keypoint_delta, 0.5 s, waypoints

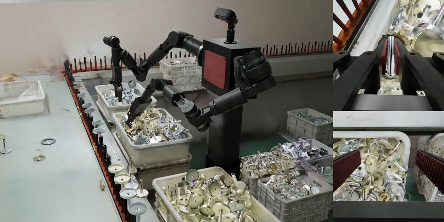R -296 711 2148, 2 100 2, -34 -1 94, 86. L -211 776 1962, -41 76 51, 77 -1 64, 10. Camera 935, 0 34 94, 100 0 0

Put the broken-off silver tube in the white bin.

R500500500 L500507499519502514480502481
